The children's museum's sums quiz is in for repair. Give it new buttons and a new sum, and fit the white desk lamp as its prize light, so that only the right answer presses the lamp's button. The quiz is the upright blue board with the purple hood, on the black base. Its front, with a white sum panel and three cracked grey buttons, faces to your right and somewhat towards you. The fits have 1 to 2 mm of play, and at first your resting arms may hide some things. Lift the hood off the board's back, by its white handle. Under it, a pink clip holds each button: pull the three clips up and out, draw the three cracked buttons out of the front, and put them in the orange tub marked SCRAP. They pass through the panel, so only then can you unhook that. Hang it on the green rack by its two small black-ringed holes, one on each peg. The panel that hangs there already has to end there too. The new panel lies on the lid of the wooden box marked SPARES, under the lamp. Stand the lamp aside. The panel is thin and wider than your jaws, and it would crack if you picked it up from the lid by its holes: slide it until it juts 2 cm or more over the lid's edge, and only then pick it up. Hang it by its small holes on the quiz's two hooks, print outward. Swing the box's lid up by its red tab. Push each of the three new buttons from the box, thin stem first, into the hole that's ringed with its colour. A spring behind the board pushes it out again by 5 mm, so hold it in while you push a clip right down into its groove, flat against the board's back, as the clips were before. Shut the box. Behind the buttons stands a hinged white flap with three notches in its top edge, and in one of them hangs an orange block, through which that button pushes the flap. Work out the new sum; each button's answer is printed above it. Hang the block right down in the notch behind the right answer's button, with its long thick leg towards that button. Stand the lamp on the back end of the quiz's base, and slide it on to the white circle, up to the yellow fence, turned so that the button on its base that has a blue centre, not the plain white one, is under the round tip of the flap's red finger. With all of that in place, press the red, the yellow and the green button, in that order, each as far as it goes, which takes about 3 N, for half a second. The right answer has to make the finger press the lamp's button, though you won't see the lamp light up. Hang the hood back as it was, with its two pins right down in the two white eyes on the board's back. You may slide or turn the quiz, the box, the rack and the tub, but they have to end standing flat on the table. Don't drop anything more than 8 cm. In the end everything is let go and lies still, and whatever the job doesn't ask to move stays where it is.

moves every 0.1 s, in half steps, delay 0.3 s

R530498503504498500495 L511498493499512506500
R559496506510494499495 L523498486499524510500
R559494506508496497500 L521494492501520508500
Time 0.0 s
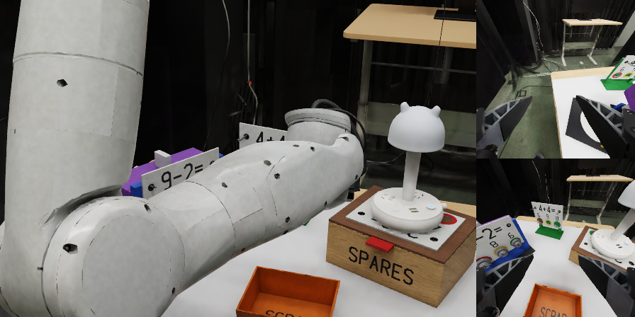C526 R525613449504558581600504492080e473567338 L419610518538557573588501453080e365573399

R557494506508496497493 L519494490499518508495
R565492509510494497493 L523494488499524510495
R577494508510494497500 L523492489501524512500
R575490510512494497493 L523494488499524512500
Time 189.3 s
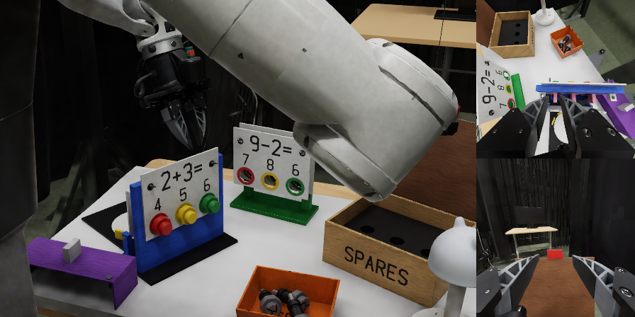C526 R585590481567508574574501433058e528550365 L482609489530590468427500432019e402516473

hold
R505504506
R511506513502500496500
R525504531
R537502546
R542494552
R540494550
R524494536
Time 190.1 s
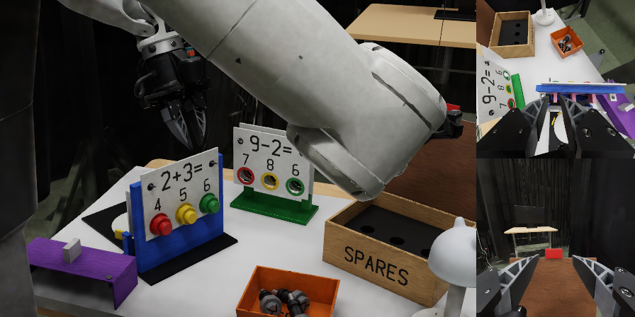C526 R590592485567507574574499433058e527551370 L482609489530590468427500432019e402516473

R512494523
R503496512502500502460
R500496504502500502460
R500496502500500500460
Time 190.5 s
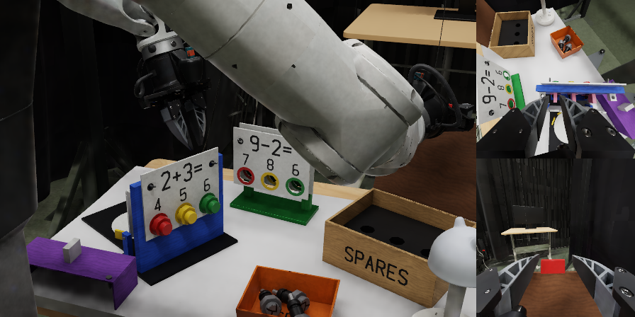C526 R596592492567506574574500433058e526553378 L482609489530590468427500432019e402516473

R502498500500500500461
R502498500500500500461
R502498500500500500461
R488494485496500502490
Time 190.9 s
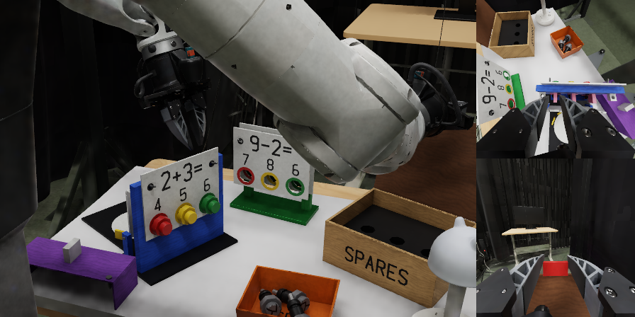C526 R596592492567506574574500433040e526553378 L482609489530590468427500432019e402516473

R475490471495500507490
R461492454491500509490
R454496447489500509490
R470498463492498505490e505490451
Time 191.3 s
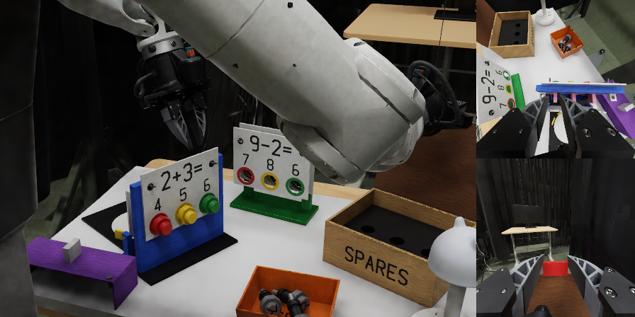C526 R592591489567511574574501433040e527551373 L482609489530590468427500432019e402516473

R468504463491498507490e501492454
R456510450489500509490
R468510463492498505490
R468516463491498507490
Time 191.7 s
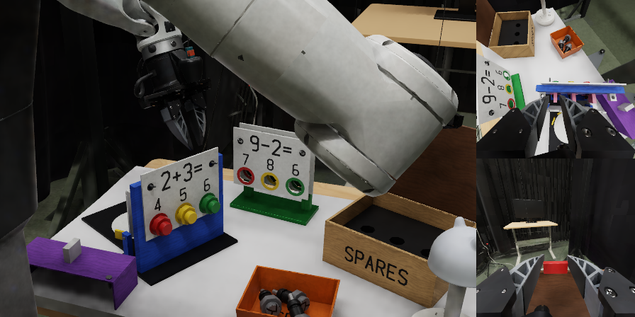C526 R586590482566518573574501433040e529548363 L482609489530590468427500432019e402516473

R459522454489500511490
R468518465491500507490
R468526463489498507490
R461534454487500509490
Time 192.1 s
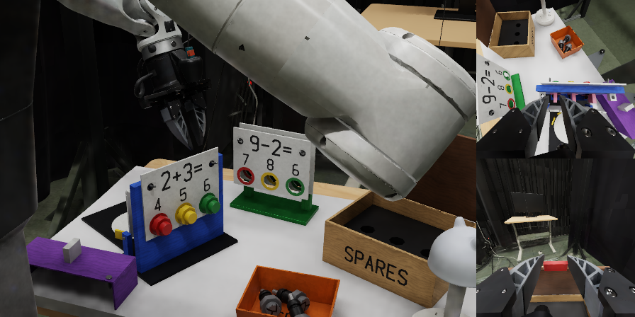C526 R578592473565527571574501433040e531544355 L482609489530590468427500432019e402516473

R470528465491500507490
R470534467491498509490
R463546458487500511490
R472538465489500507490e492500481
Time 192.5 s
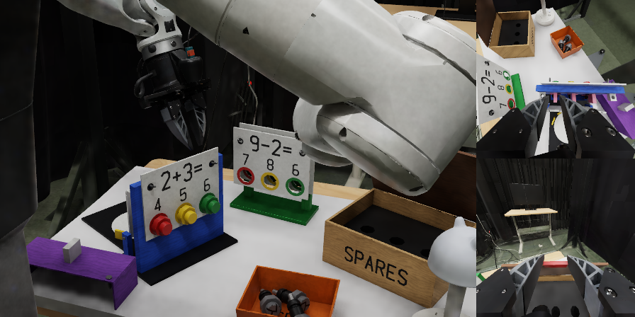C526 R572596467563534570574501433040e531541351 L482609489530590468427500432019e402516473

R472544467489500509490e490504483
R465558459487500511490
R473548469489500509490
R475554469489500509490
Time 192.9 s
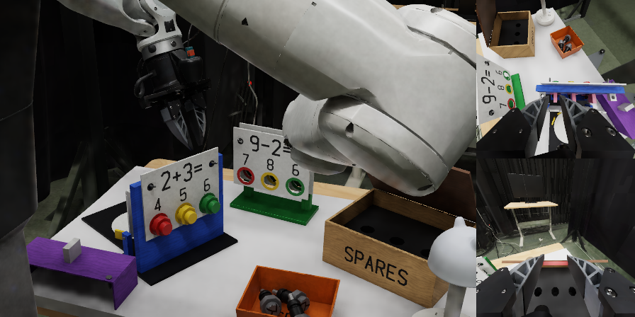C526 R567602461561541568574501433040e531540348 L482609489530590468427500432019e402516473

R472562467487500511490
R477554472489500511490
R484550478489500509490
R481562476487500511490
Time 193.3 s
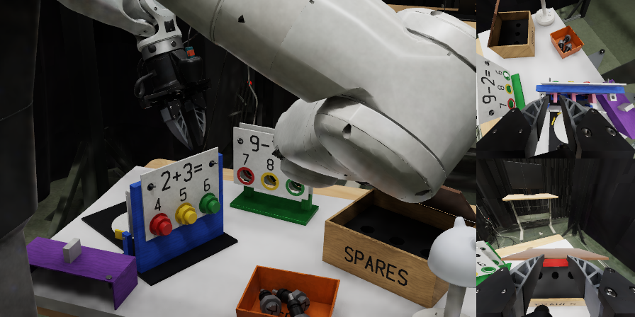C526 R562611456558549565575500433040e530541346 L482609489530590468427500432019e402516473

R486548481491502509490e484522498
R491542489493502507490e482524500
R491548489493502507490
R491546489493502507490
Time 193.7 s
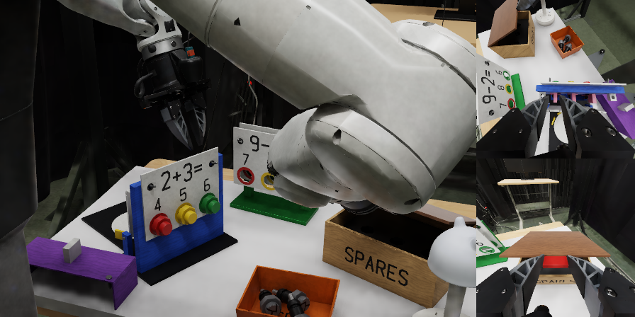C526 R559621452555557562575500434040e528543346 L482609489530590468427500432019e402516473

R495528494496500504490
R498524496496500504490
R498526496494500505490
R498524496494502505490
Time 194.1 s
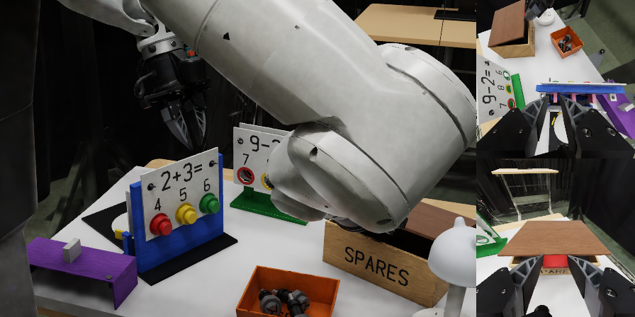C526 R558628450553561559574500433040e526546346 L482609489530590468427500432019e402516473

R498518498
R498516498
R498516498498500502490
R498514498496500504490
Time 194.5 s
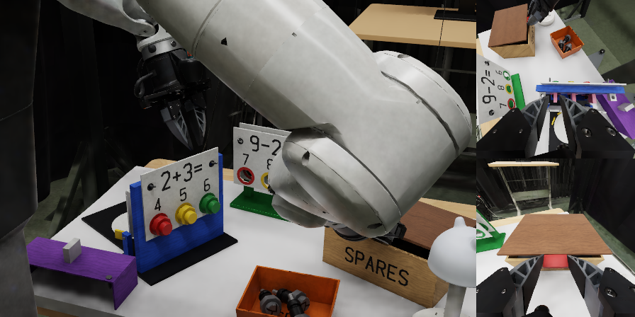C526 R557632450551564557574500433040e525548347 L482609489530590468427500432019e402516473

R498514498
R498514498
R498510498
R498504498
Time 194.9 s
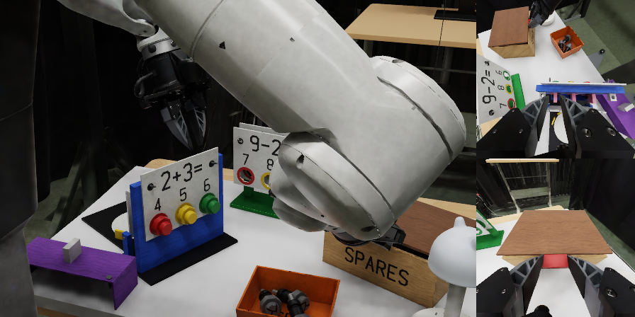C526 R557635449550565556574501433040e524549348 L482609489530590468427500432019e402516473

hold
hold
hold
hold
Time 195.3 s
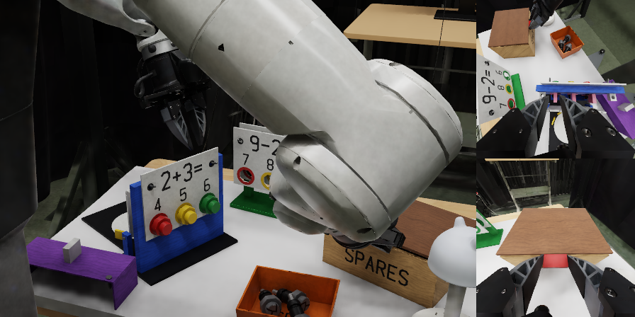C526 R557636449550566556574501433040e524549348 L482609489530590468427500432019e402516473

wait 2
R500502498498500500519
R500502500498500500519
R500502500500500500516
R504496504
R504496504
R502496504
R502496504
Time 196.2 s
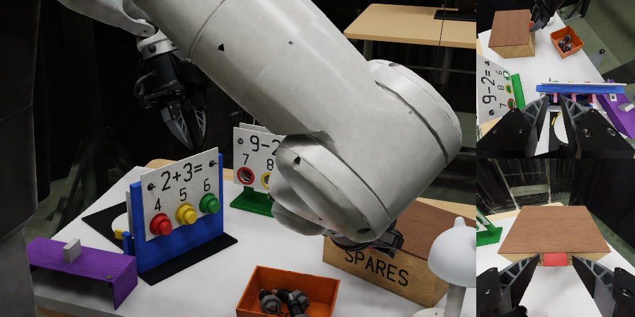C526 R556637449550567555574500433057e524548347 L482609489530590468427500432019e402516473

R486474485
R471452469
R464458449502492498500
R465474439506486495500
R471486439504488496500
R483494433506484495500
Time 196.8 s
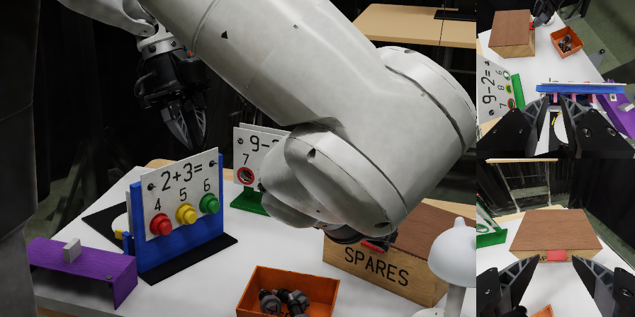C526 R551630444550565558575502434057e526543343 L482609489530590468427500432019e402516473

R493496430509478493500
R497506418507478491500e509444471
R514506420505480491500e508452479
R526508421505484493500
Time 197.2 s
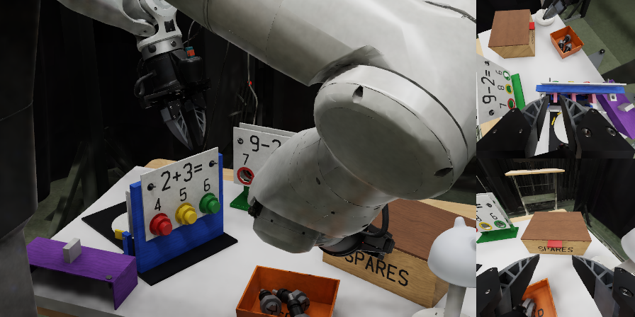C526 R547627433545558568582504442057e529532337 L482609489530590468427500432019e402516473

R534506426505482493500
R523506451502488496500
R527502453502490496495
R531496450510486495495
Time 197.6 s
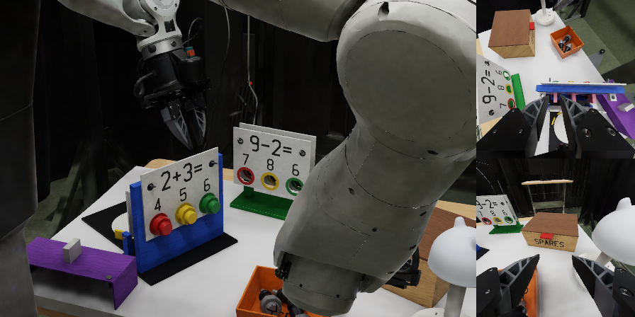C526 R551627418538551577589504454057e531524334 L482609489530590468427500432019e402516473

R539502433507484493500
R523502455504490496500
R532506464506488495500e471522471
R543508467510482495500e458544464
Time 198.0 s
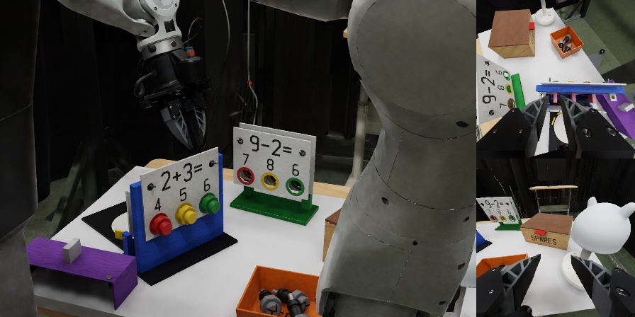C526 R557627408532546583592504462053e531522332 L482609489530590468427500432019e402516473

R555514452509490493500
R541506471510492495500
R538504494508494495500
R535506504508494495500e472550501
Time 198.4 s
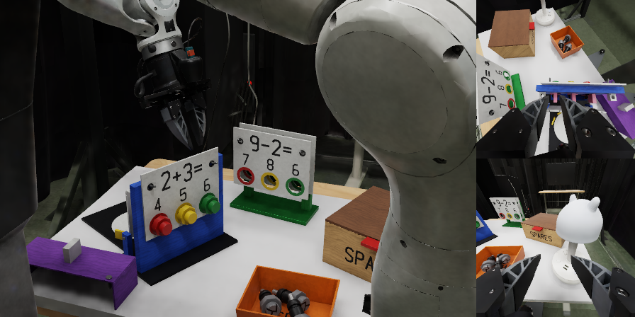C526 R563629400524542587596503473053e526527329 L482609489530590468427500432019e402516473

R531506507508494495500e472552503
R525506503506496497500
R521504506506496497500
R519500506504498498500
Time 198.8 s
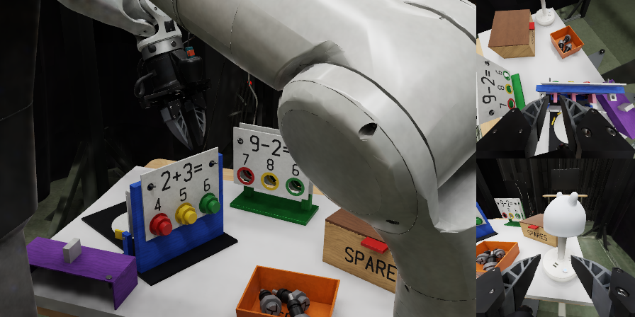C526 R569631398520538590598501478053e522535329 L482609489530590468427500432019e402516473

R515500506504498498500
R513500505e487528511
R515500504504496498500e485530512
R514502502
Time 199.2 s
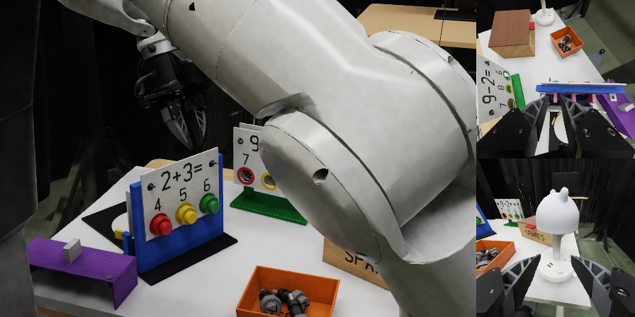C526 R572632398518536591598501480053e519541331 L482609489530590468427500432019e402516473

R511500505
R505496508
R503498506
R502498504
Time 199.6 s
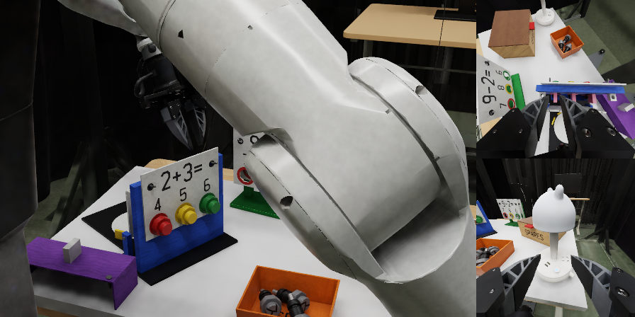C526 R575633397517535592598500482053e518545333 L482609489530590468427500432019e402516473

R500498504
hold
hold
hold
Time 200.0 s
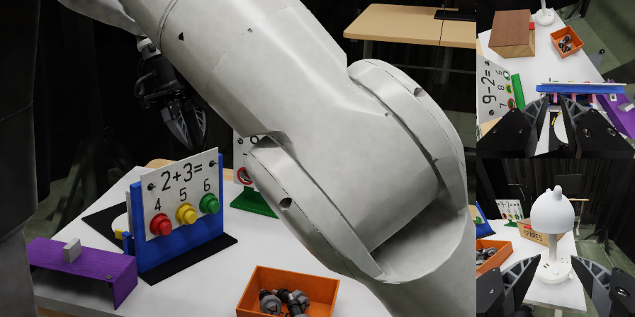C526 R575633398517535592598500482053e518546334 L482609489530590468427500432019e399516474

hold
R503502524 L499490486495492490500
R503504546 L495480474490484481500
R505504562 L492472467488480477508
R509504563 L494468462485480475508
R512504559 L494466460485482475508
R512504555e497526532 L494470458485480475500
R508502537e494522523 L493472456485480473506
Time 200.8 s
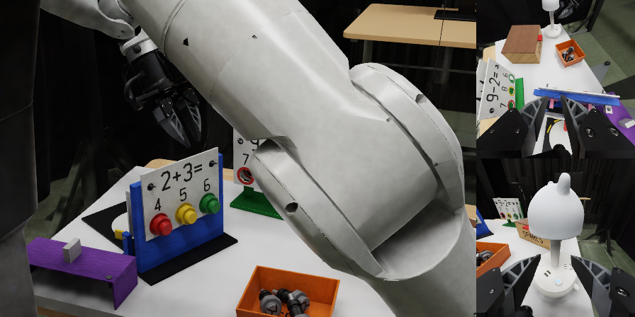C526 R575635409517535592598500482053e519548337 L481603483551580467439506421027e384516476

R504498522 L491472457485480475505
R501500508502500500460 L491472457485480475507
R502500504502498500460 L493470456485480473505e431532477
R493470507500498500461 L492474461486482477507e437532475
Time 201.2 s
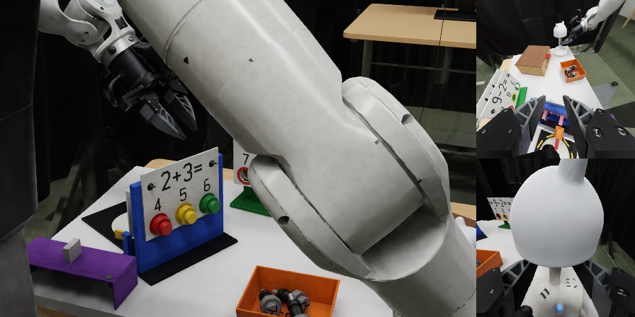C526 R577636415517535592598500482053e519550340 L480598477567567469451508413034e370518475

R487440511500500500478 L494476460486482477505
R484444504500496498479 L497482472488488483500
R466466504498494498479 L493488475491490489500
R450470519500494500490 L496482478492486485500
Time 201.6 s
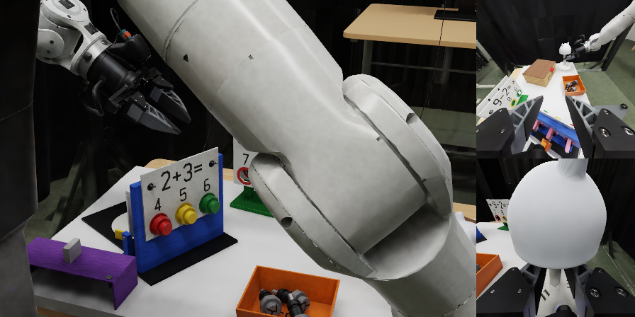C526 R576630417517533593598501481022e519547337 L479592470582551474466507406042e358523471

R439464529500492500490 L495482472490488483500
R462476516 L496492480491492491500
R460476516500494500490 L496490484493492491508
R452470525500494500490 L498484482493490489508
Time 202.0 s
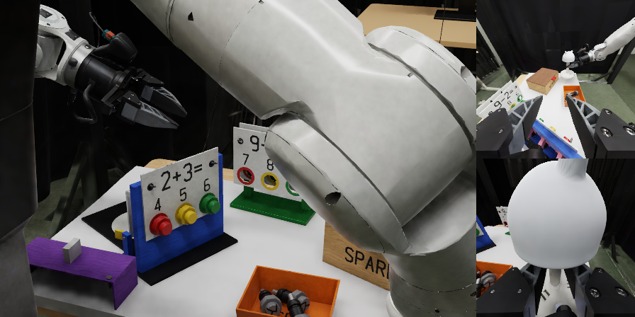C526 R567623421515534593599500484022e521538330 L478588465589541478474504403042e351525467

R439460535500492500490e498474480 L495486476491488487500
R460474520e494486485 L496490482495492490500
R460476516502496500490 L497500490
R450472521500496500490
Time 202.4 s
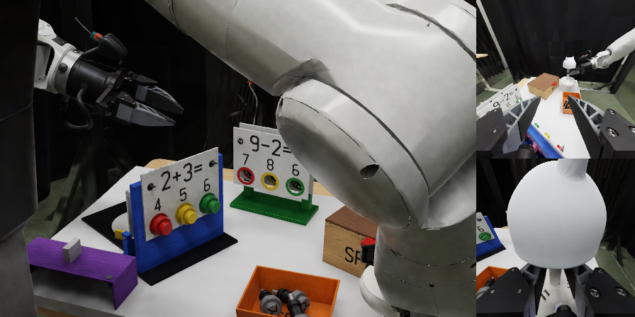C526 R558618426511535593599500488022e522533327 L477585462593532483482501402050e348527465

R441462532502494500490
R460474522
R460476520502494502490
R453466527502494500490
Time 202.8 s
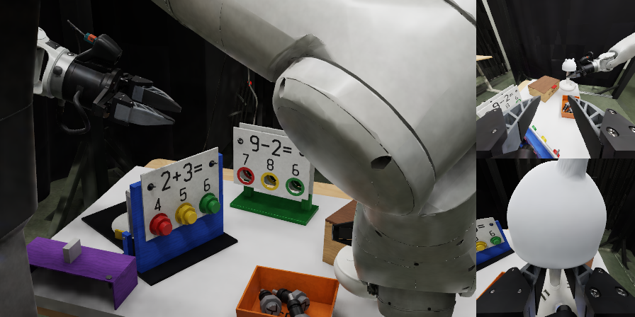C526 R549613430509535593600500490022e521529324 L477585461594531484483501402050e347528464

R441460534502494500490
R460474522e493496491
R460474522502494500490e491500491
R453466527
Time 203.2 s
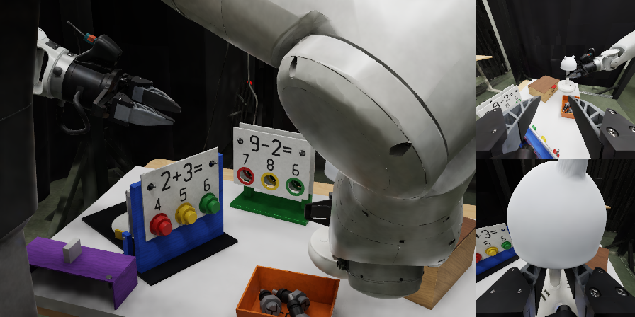C526 R539607435506535594600500493022e522526323 L477585461594531484483501401050e347528464

R441458534502494500490
R460472522
R460472524502496500490
R451466529502496500490
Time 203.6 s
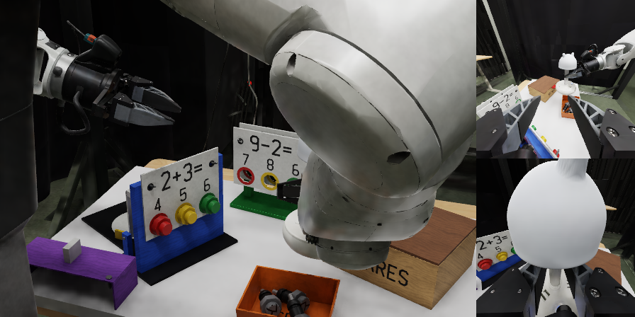C526 R530602440503535594600500496022e521526322 L477585461594531484483501401050e347528464

R437456535504492502490
R460470524502494500490
R460472524e496510500
R451466531502496500490e494516501
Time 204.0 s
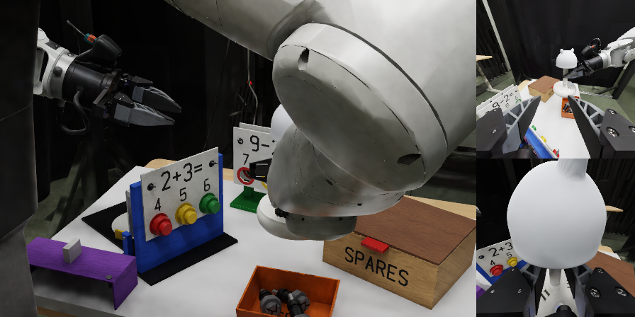C526 R521597445500535594600501499022e521525322 L477585461594531484483501401050e347528464

R440452539506494501490
R465464528506496499490
R463466528504494500490
R453464531
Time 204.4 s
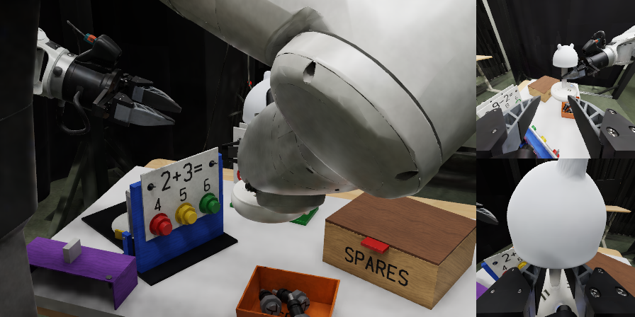C526 R511592449498536593600501502022e521527323 L477585461594531484483501401050e347528464

R446456536504494500490
R461462530506494499490
R471468525506496499490
R474474521e495520507
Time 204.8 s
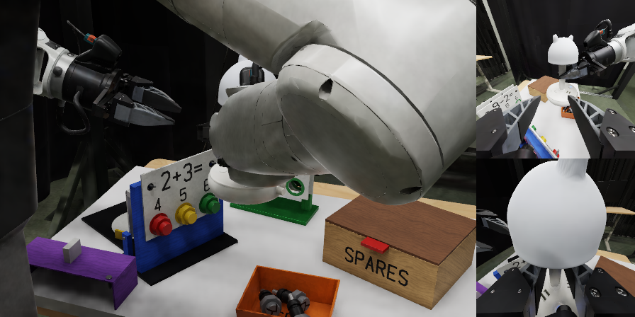C526 R502587454495536593600501505022e522529325 L477585461594531484483501401050e347528464

R478474518504498500490e494518505
R484476518
R485480514504498500490
R487482513
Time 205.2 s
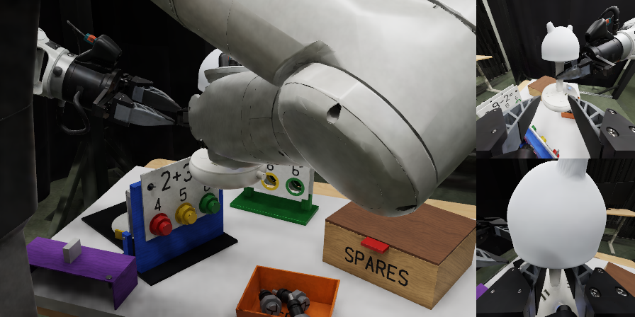C526 R497584457493536593600501507022e522532327 L477585461594531484483501401050e347528464

R491484511
R491484511
R489484509
R491484509502498500490
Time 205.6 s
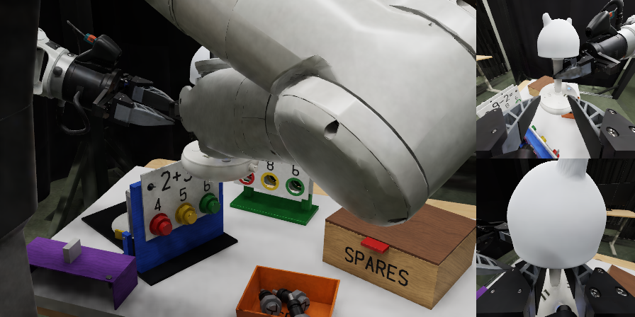C526 R494582459493535593600501508022e522534328 L477585461594531484483501401050e347528464

R495486509
R497488506
R496490504
R498492504
